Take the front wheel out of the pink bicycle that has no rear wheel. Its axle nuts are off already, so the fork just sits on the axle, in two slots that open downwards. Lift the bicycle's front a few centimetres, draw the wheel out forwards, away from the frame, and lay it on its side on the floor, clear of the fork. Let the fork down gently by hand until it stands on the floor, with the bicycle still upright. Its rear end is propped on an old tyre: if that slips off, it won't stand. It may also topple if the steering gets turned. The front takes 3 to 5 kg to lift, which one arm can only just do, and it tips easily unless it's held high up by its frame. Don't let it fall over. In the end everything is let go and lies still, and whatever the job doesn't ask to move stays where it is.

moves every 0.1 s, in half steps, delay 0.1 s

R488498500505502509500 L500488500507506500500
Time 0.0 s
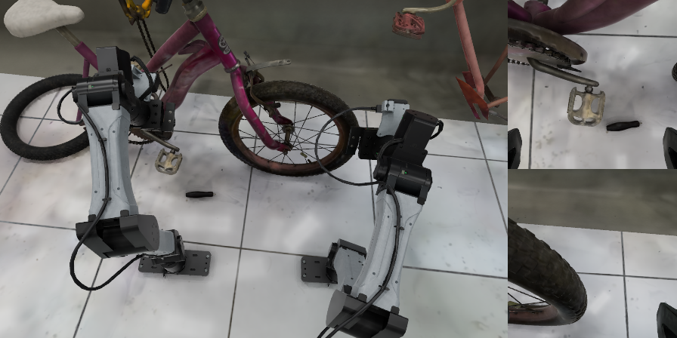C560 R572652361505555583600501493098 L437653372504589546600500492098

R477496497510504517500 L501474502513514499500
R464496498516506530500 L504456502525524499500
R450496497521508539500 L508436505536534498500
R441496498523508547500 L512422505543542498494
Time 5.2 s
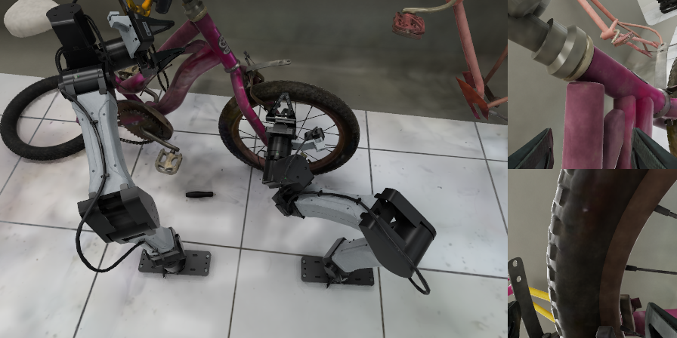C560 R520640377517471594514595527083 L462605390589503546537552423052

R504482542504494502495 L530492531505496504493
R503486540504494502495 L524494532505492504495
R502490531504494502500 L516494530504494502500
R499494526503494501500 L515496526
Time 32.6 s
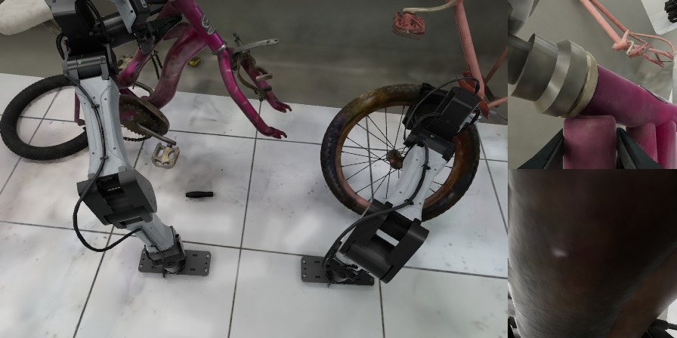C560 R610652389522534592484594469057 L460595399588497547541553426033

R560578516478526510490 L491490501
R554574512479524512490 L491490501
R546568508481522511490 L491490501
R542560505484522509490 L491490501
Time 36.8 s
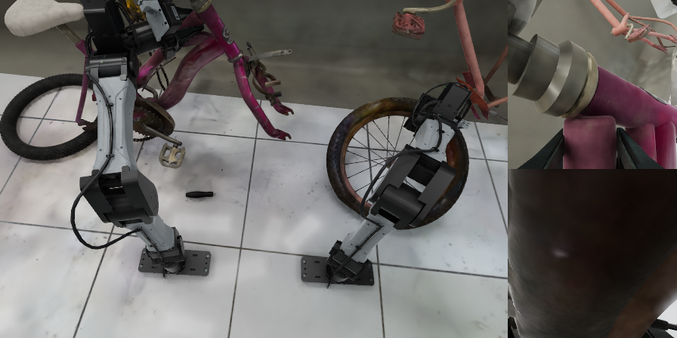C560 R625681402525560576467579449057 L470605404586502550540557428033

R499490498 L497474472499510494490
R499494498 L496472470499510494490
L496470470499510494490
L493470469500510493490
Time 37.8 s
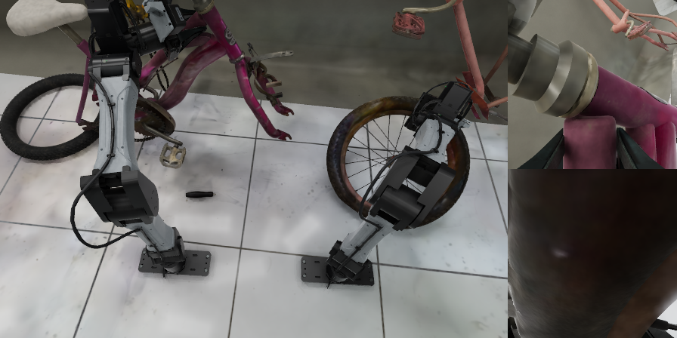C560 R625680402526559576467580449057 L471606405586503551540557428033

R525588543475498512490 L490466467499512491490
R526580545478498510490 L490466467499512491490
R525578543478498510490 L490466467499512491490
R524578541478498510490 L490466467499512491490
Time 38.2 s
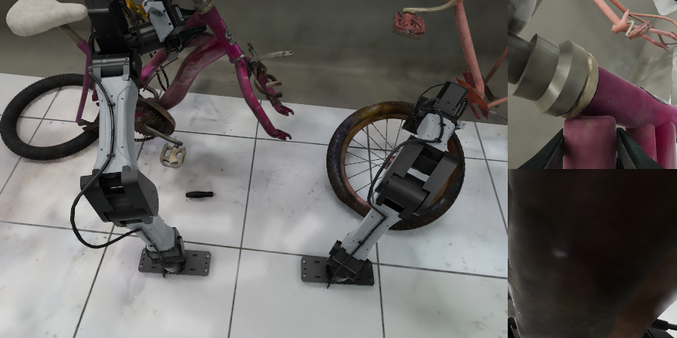C560 R627690405522569569463571441057 L471606405586503551540557428033

R522566538483500510490 L491466466499512491490
R518574534481500511490 L490466467499512491490
R514578527479500512490 L490466467498512492490
R512578528479498512490 L491466466498512492490
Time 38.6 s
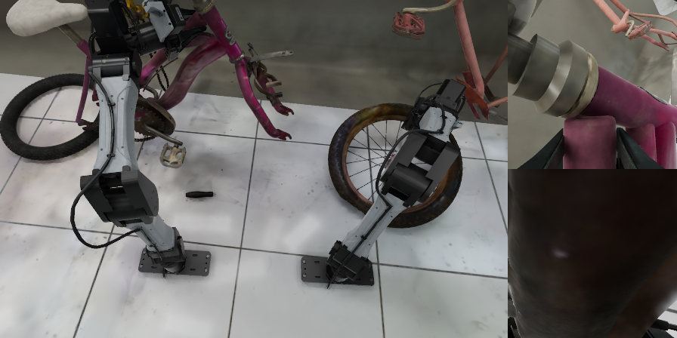C560 R630698410518575563459564435057 L471606405586503551540557428033

R510566522484498509490 L491466466499512491490
R507560517484498509490 L490464467499512491490
R504556514484500509490 L490466467499512491490
R504556514483500510490 L490466467499512491490
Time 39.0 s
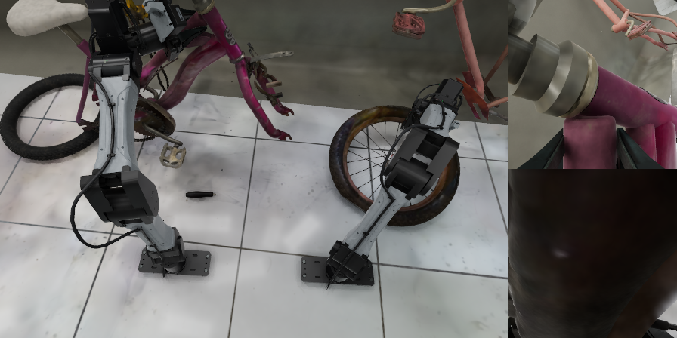C560 R632705413515580559457559431057 L471606405586503551540557428033

R502556511483500510490 L490466467499512491490
R501552509484500509490 L490466467499512491490
R502552508484500509490 L490466467499512491490
R502552508484500512490 L490466467499512491490
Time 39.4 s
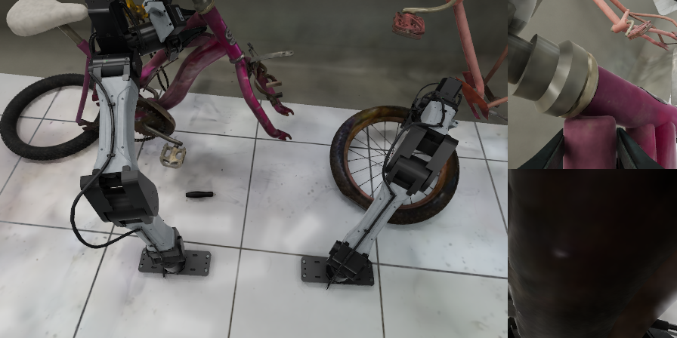C560 R633707414514582556456556429057 L471606405586503551540557428033

R500554507484500512490 L490466467499512491490
R499548505487500510490 L490466467499512491490
R497544502488500507490 L490466467499512491490
R495540499488500507490 L490466467499512491490
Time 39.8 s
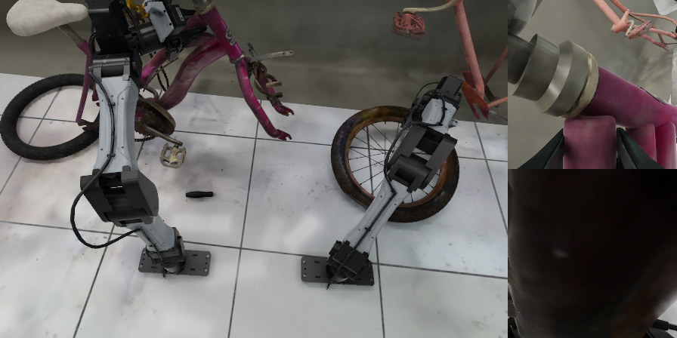C560 R634709416512584553455553428057 L471606405586503551540557428033

R494540497488500507490 L490466467499512491490
R494540497491500508490 L490466467499512491490
R494542497491500508490 L490466467499512491490
R494538497491500508490 L490466467499512491490
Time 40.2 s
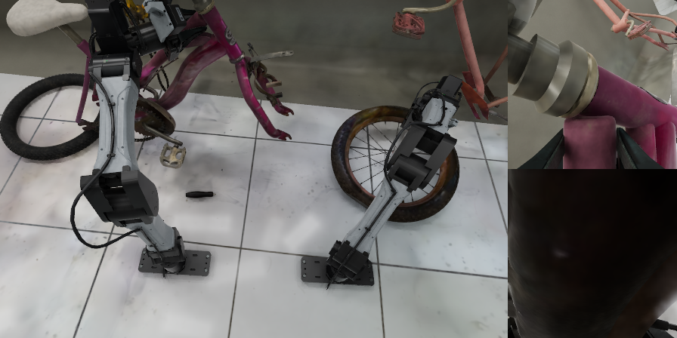C560 R634711416511585552454551427057 L471606405586503551540557428033

R494526497493500504490 L490466467499512491490
R495514499 L490466467499512491490
R494514497 L500500500500500500490
R496514498
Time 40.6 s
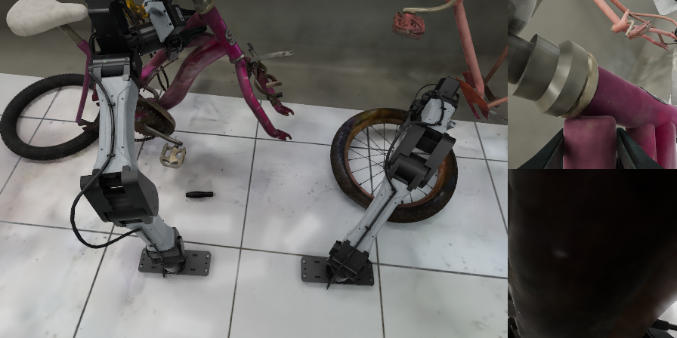C560 R634713416511586550454549426057 L471606405586504551540557428033

R496512498 L496496498
R496512498 L488484491501504495490
R496512498 L481474483502506492490
R496512498 L480468477502506492490
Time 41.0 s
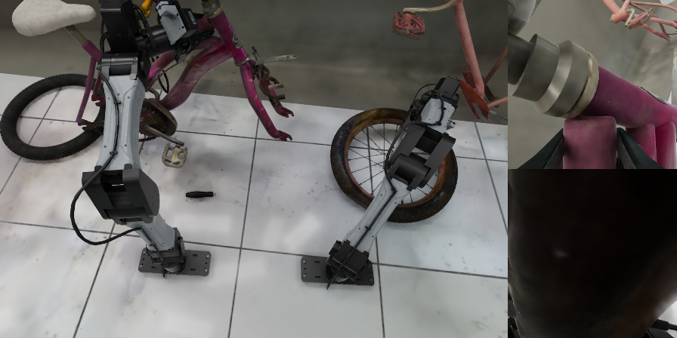C560 R634713416511586550454549426057 L475610407584508553540558429033

R498512497 L481466476502508492490
R496512498 L482464473502508492490
R496512498 L484460472503508489490
R498512497 L485456471503508489490
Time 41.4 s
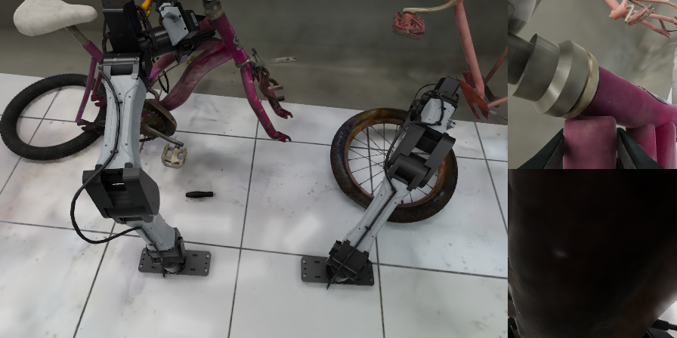C560 R634713416511586550454549426057 L475612408584509554540558429033

R498512497 L484454470505508488490
R498510497 L485450467505510488490
R498510497 L487450466504510486490
R498510497 L488448463504510486490
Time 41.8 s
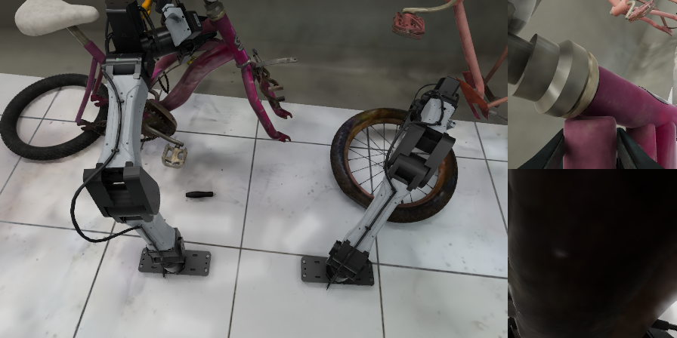C560 R634713416511586550454549426057 L476613409583510555540558429033

R498510497 L487448461504510486490
R498510497 L484444461504512486490
R498510497 L484442461504512486490
R498510497 L481442460504512486490
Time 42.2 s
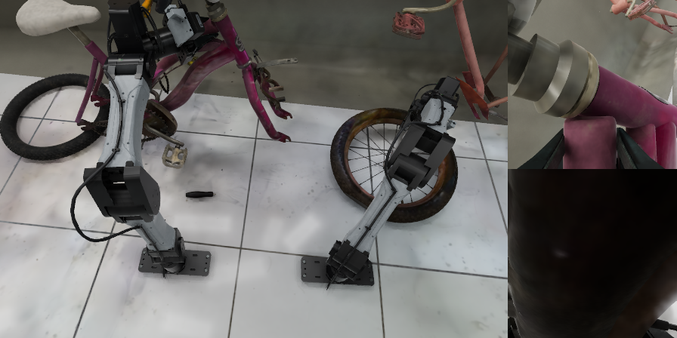C560 R634713416511586550454549426057 L477614410583510555540558429033

R498510497 L483440459504512486490
R498510497499500503524 L483440459504512486490
R498510497499500503524 L483440459505512485490
R498508497498500501520 L481438460505512485490
R503504501 L481440460504512486490
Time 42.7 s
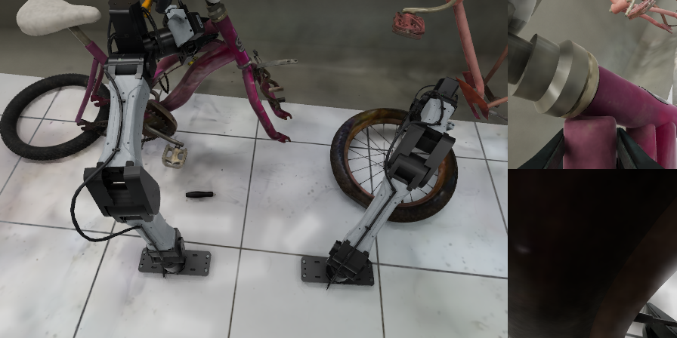C560 R633713415510587549451547426079 L477614410583510555540558429033

R503504501 L481438460505512485490
R503504501 L482438457505512485490
R503504501 L482438457505512485490
R504502502 L480438458505512485490
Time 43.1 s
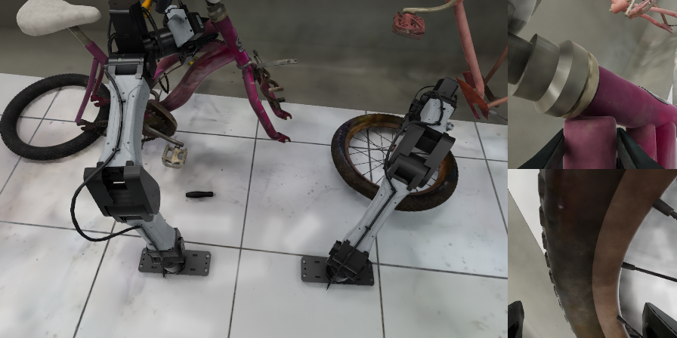C560 R633714415509587548451546426079 L477614410583510555540558429033

R502476487 L482438457505512485490
R499452475 L482438457505512485490
R495426461501496495500 L482438457505512485490
R494394455506494490500 L482438457505512485490
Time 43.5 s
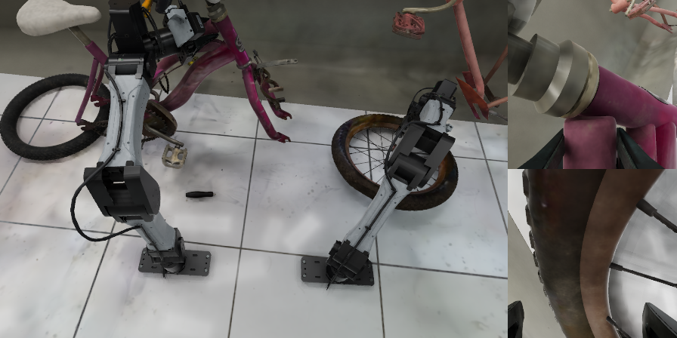C560 R631716412507589545453542423079 L477614410583510555540558429033

R496366454511492484500 L482438457505512485490
R497362451514490480500 L482438457505512485490
R493374444510490478500 L482438457505512485490
R486388441507488477500 L482438457505512485490
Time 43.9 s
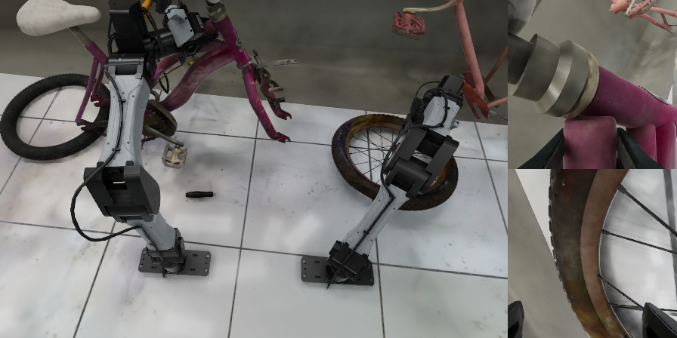C560 R628701405510587548460548422079 L477614410583510555540558429033

R477398442506482471500 L482438457505512485490
R470402441506478464500 L482438457505512485490
R482422457507484468500 L482438457505512485490
R480424466506482464500 L482438457505512485490
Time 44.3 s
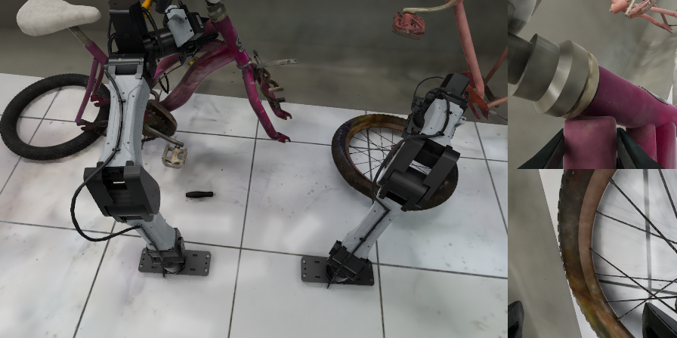C560 R622690397514585552474553420079 L477614410583510555540558429033

R466430469505476458500 L482438457505512485490
R447428466505472453500 L482438457505512485490
R445418465507470449500 L482438457505512485490
R443420466506472448500 L482438457505512485490
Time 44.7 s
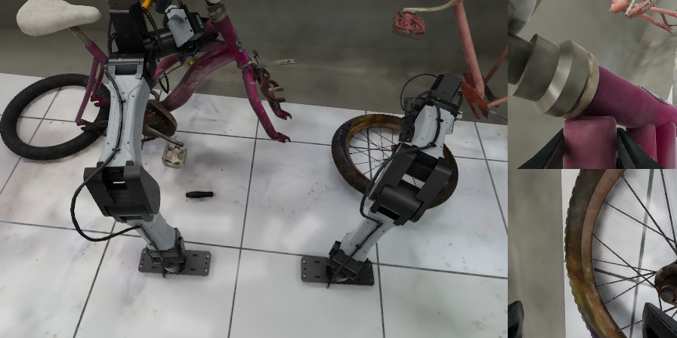C560 R614684393520580556496558419079 L477614410583510555540558429033

R443428466505472449500 L482438457505512485490
R440438468505472449500 L482438457505512485490
R441440467505474449500 L482438457505512485490
R440444468505474449500 L482438457505512485490
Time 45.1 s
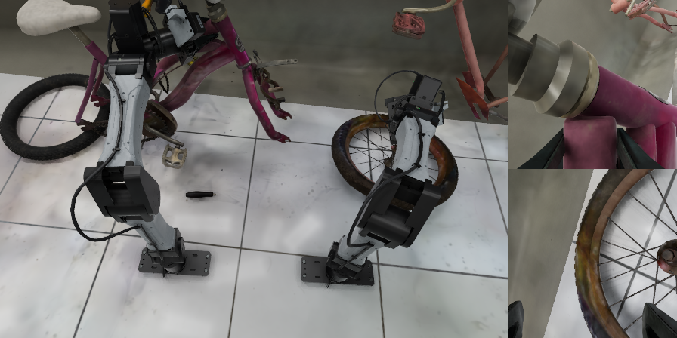C560 R603677390526574562521559422079 L477614410583511555540558429033

R441446470505476449500 L482438457505512485490
R441454467506476450500 L482438457505512485490
R441458467506476450500 L482438457505512485490
R442462465506476450500 L482438457505512485490
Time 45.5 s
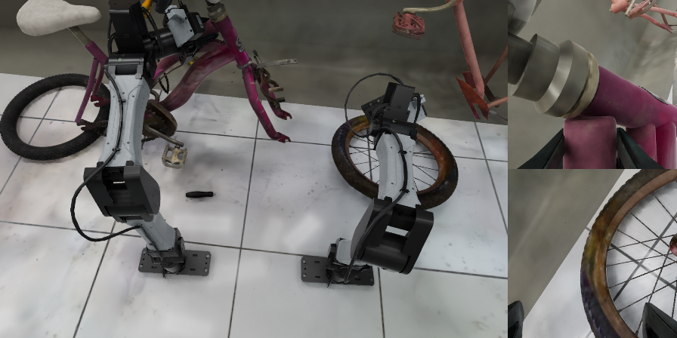C560 R587673387530565570550551431079 L477614410583511555540558429033

R444464464507478449500 L482438457505512485490
R443468459507478449500 L482438457505512485490
R446470455507478449500 L482438457505512485490
R448470454507480449494 L482438457505512485490
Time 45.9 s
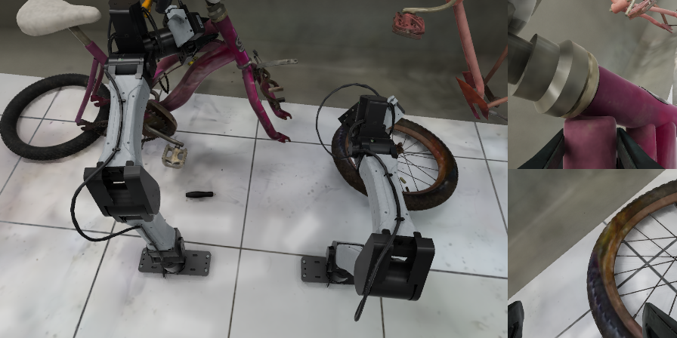C560 R575671383530557577570541442079 L477614410583511555540558429033

R449470456508480451494 L482438457505512485490
R447470457508480451493 L482438457505512485490
R447472457508482451500 L482438457505512485490
R444472461508482451495 L482438457505512485490
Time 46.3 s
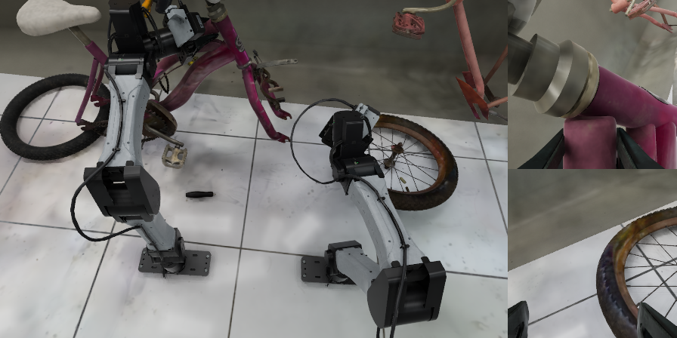C560 R560669376526547584589521460071 L477614410583511555540558429033

R445474463509484453500 L482438457505512485490
R475474473508494467500 L482438457505512485490
R475474478508494467500 L482438457505512485490
R461474481510492466500 L482438457505512485490
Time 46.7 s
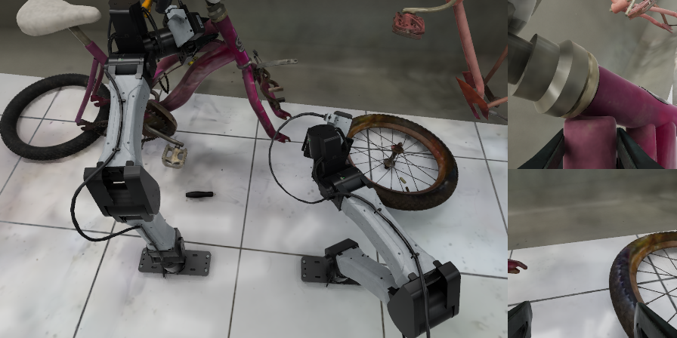C560 R549669373523542588596505473068 L477614410583511555540558429033

R468478484509492472500 L482438457505512485490
R466482490509494472494 L482438457505512485490
R456484493509492469494 L482438457505512485490
R458486495506492471500 L482438457505512485490
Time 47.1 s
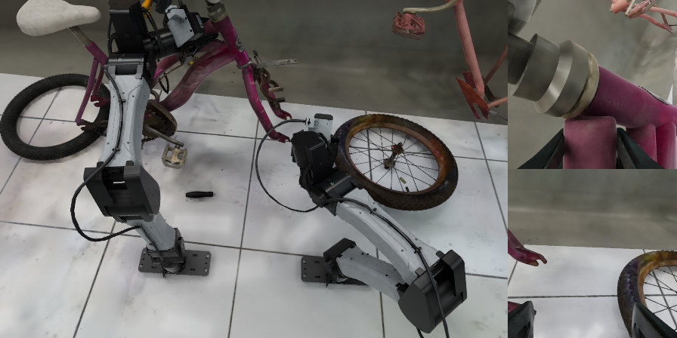C560 R539667372518536592598492483064 L477614410583511555540558429033

R458490499505496474500 L482438457505512485490
R449486504509496476500 L482438457505512485490
R438484509509494476500 L482438457505512485490
R440480512508494479500 L482438457505512485490
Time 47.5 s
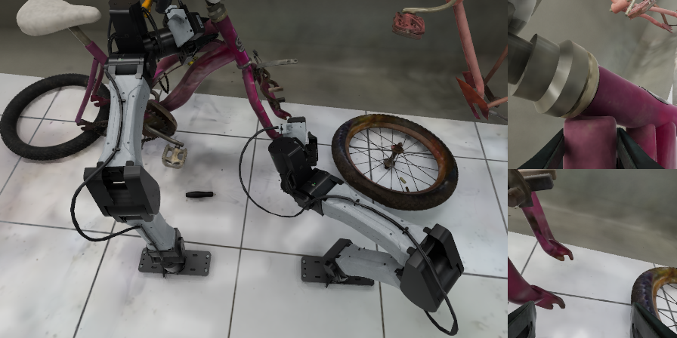C560 R527670372514533593597477493063 L477614410583511555540558429033

R446474515509496483500 L482438457505512485490
R454462516513498490500 L482438457505512485490
R461460513512500493500 L482438457505512485490
R469460511511502496500 L482438457505512485490
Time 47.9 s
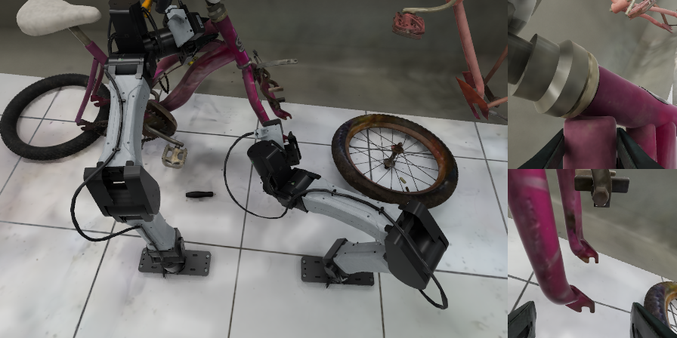C560 R517673374511532594594466500063 L477614410583511555540558429033

R477460511511502498500 L482438457505512485490
R483458510512504500500 L482438457505512485490
R486458511511504503500 L482438457505512485490
R487458510511504503500 L482438457505512485490
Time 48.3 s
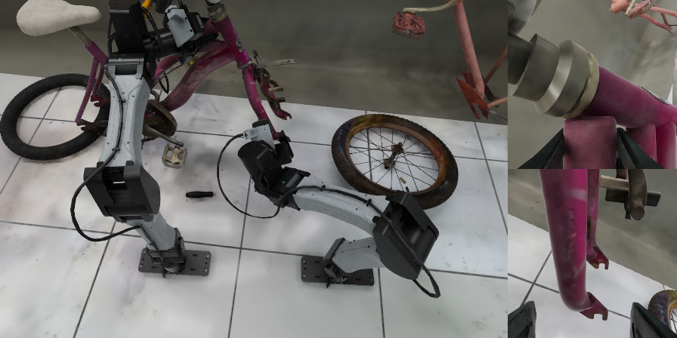C560 R511674375511531594592461502063 L477614410583511555540558429033

R487460510511504503500 L482438457505512485490
R486460508509502504500 L482438457505512485490
R486460508509502504500 L482438457505512485490
R492458507510504506500 L482438457505512485490
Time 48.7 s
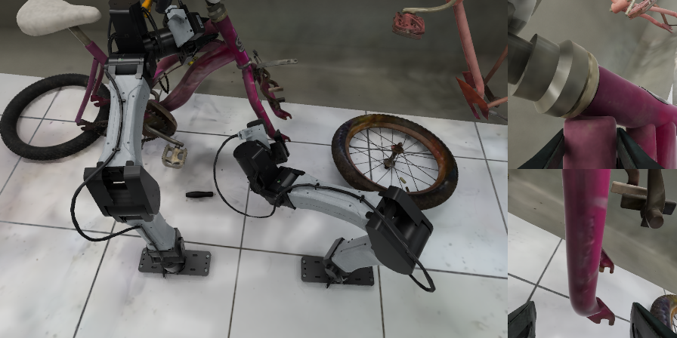C560 R509674376510531595591459504063 L477614410583511555540558429033

R497458506510504508500 L482438457505512485490
R500458504510506508500 L482438457505512485490
R500458504510506508500 L482438457505512485490
R501458506510506508500 L482438457505512485490
R501458506510506508500 L482438457505512485490
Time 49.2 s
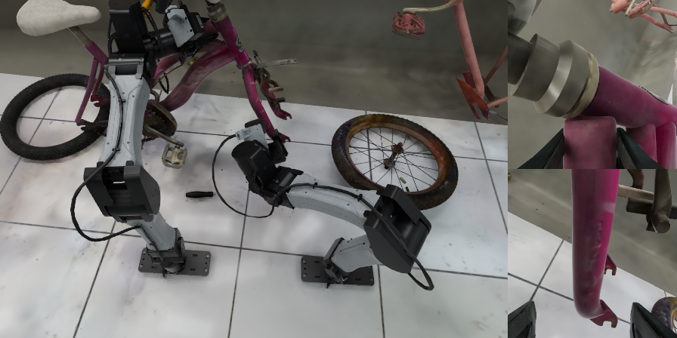C560 R508674376510530595591458504063 L477614410583511555540558429033

R502466503509506507500 L482438457505512485490
R503478501505504504500 L482438457505512485490
R502486499 L482438457505512485490
R502492499 L482438457505512485490
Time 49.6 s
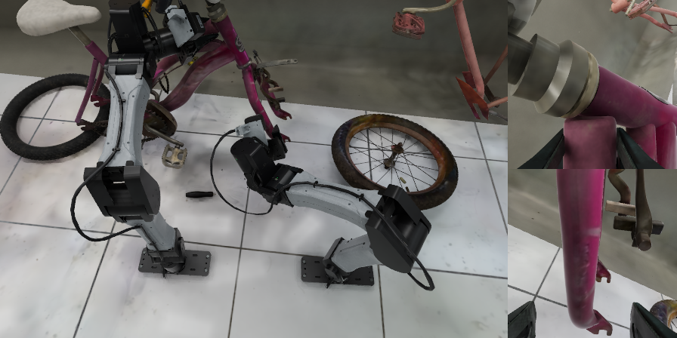C560 R508670377511527596592460501063 L477614410583511555540558429033

R502496499 L482438457505512485490
R502496499 L482438457505512485490
L482438457505512485490
L482438457505512485490
L482438457505512485490
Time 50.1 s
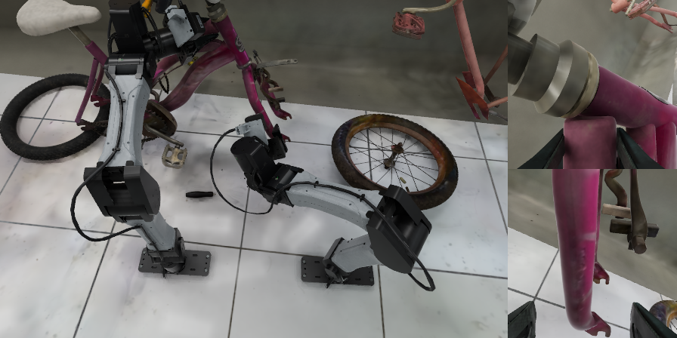C560 R508669377511527596592461500063 L477614410583511555540558429033

L482438457505512485490
L500500500500500500490
hold
L497492499
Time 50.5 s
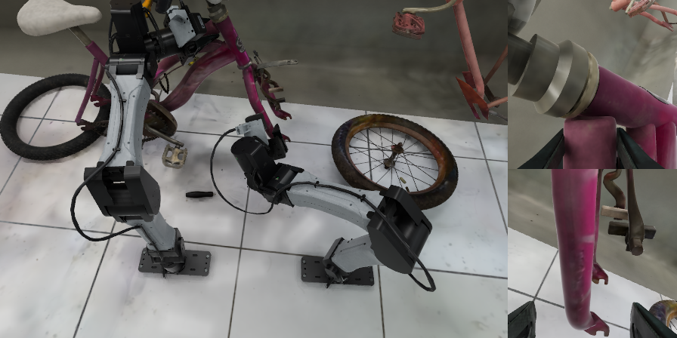C560 R508669377511527596592461500063 L478616410582513556539559429033

L485472490504504491490
L477440476507504484490
L481400456513512474490
L489358430514522461490
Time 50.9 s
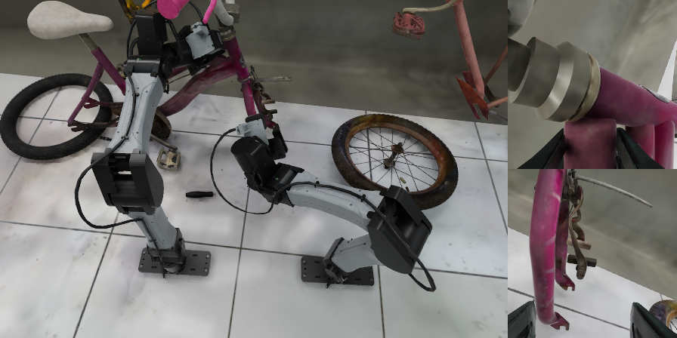C560 R508669377511527596592461500063 L478634420569531565536564432033

L490336413514534450490
L490342413512536449490
L512360407511538459490
L525376404507540465490
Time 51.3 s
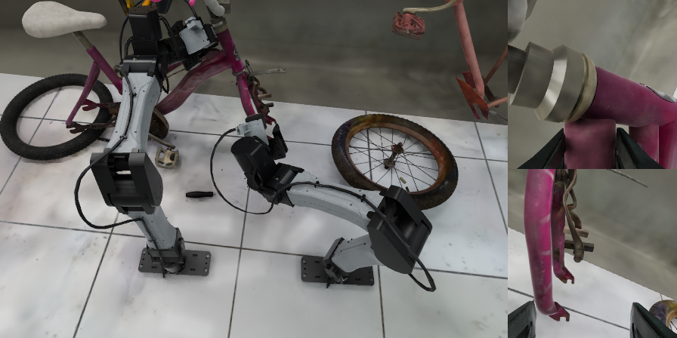C560 R508669377511527596592461500063 L474630422569525568542563435033

L526376403507540465490
L527374405509540464490
L529372404509540464490
L529374404509540464490
L529374404509540464490
L529374404508540463490
L529374404509540464490
L529374404508540463490
L529374404509540464490
L529374404509540464490
L529374404508540463490
L529374404509540464490
L529374404508540463490
L529374404509540464490
L529374404508540463490
L529374404508540463490
L500500500500500500490
hold
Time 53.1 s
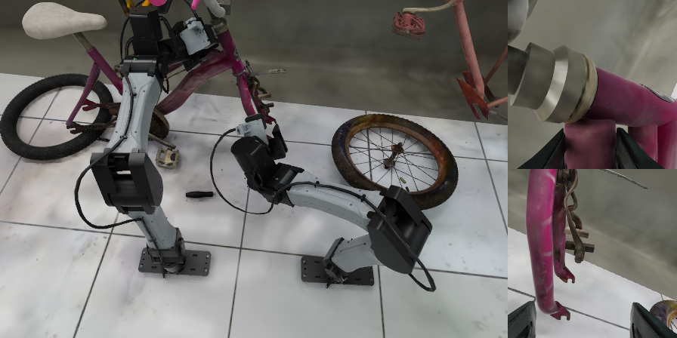C560 R508669377511527596592461500063 L474631422569526568541563434033

L495484499
L487476498502506492490
L488474495501508490490
L491474496501508490490
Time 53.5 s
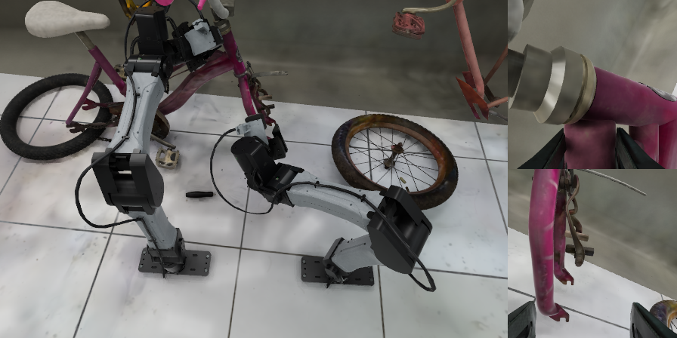C560 R508669377511527596592461500063 L476632423565529570540565436033

L495476496502510487490
L497476495502512487490
L498476497502512487490
L500476496502512487490
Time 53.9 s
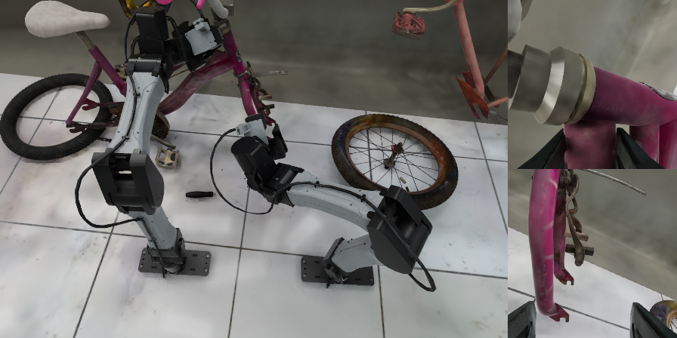C560 R508669377511527596592461500063 L476632423564529571541565436033

L501476497502512487490
L502476496502512487490
L505476497501514486490
L505476497501514486490
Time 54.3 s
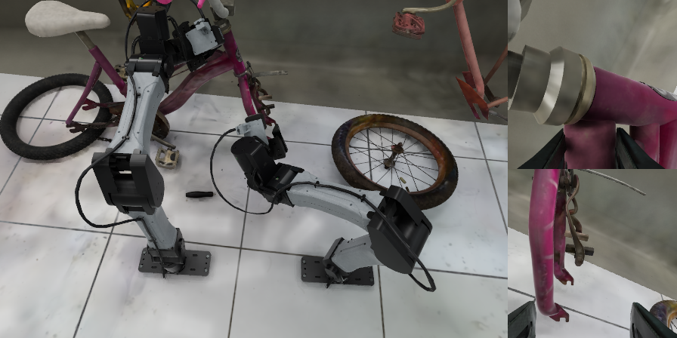C560 R508669377511527596592461500063 L476632423564530571541565436033

L505476497501514486490
L505476497501514486490
L505474497501516486490
L504474495501516486490
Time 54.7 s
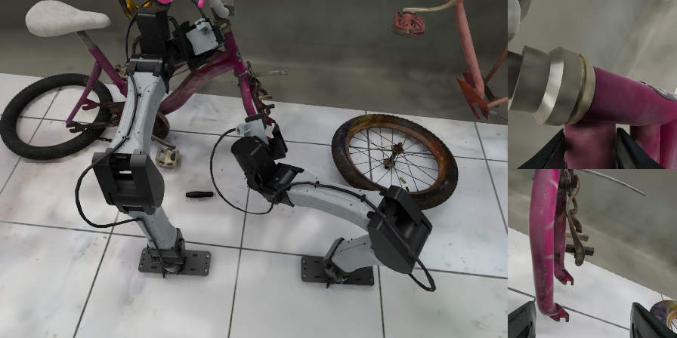C560 R508669377511527596592461500063 L476632423563530572541566437033

L506474494503516485490
L505474492503516485490
L505474492503516485490
R494522506500494504500 L505474492503516485490
R487542513498490508500 L505474492503516485490
